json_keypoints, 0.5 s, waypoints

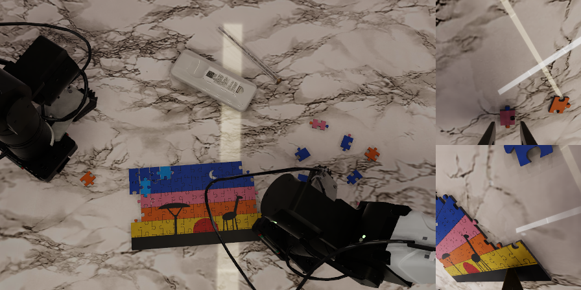R 154 -83 17, 20 44 -87, -54 -70 -47, 0. L 247 230 22, -4 -5 -100, -57 -82 7, 24. Camera -2 -4 859, 32 -1 -95, 2 -100 2
{"right": {"points": [129.9, -135.7, 121.5, 159.1, -75.6, 21.3, 148.3, -89.6, 11.8]}, "left": {"points": [251.6, 236.5, 141.8, 234.3, 212.3, 23.5, 258.9, 248.2, 20.6]}}

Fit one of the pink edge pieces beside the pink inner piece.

{"right": {"points": [131.7, -140.1, 117.5, 161.3, -85.0, 14.6, 150.2, -99.2, 5.8]}, "left": {"points": [252.6, 236.2, 132.7, 235.2, 211.9, 14.4, 260.4, 248.3, 11.6]}}
